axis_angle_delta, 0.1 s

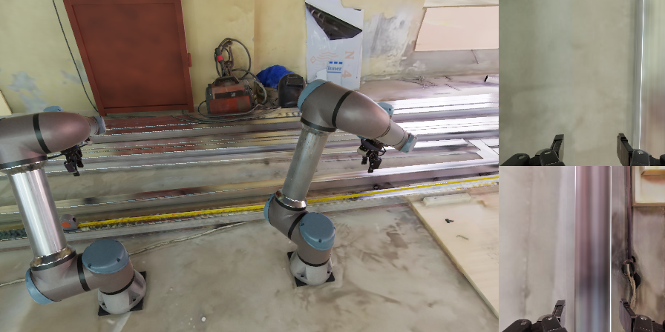R 422 -729 93, 1 0 -100, -100 1 -1, 61. L 618 610 82, 0 0 -100, 100 -2 0, 60. Camera -620 -10 1003, 77 -12 -62, -15 -99 0

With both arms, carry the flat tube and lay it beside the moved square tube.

right position: 0.0 0.0 0.0; rotation: 0.84 0.53 -0.08 0.1; gripper: 6.0
left position: 8.4 -8.9 -0.7; rotation: 0.01 -0.02 -1.00 0.9; gripper: 6.0
